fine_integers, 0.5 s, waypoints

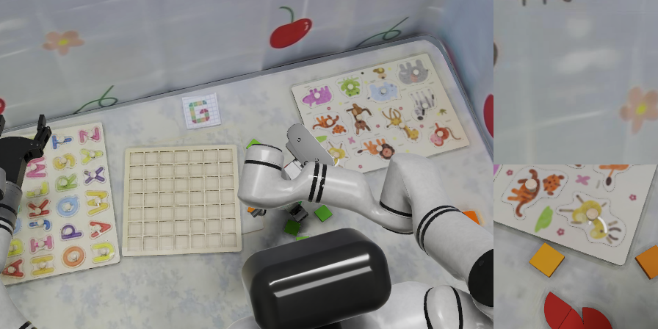R 311 -99 15, 10 -24 -97, -92 -38 0, 31. L 513 327 221, 93 -26 -27, -27 -96 -1, 64. Camera -47 97 1212, 36 -11 -93, -28 -96 0
31068,-9946,1545,24729,-16550,3256,3139,51296,32660,22093,23620,-3338,17920,6420

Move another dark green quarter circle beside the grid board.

31152,-9944,2661,24851,-16385,3259,4224,51296,32660,22094,23620,-3338,17921,6420
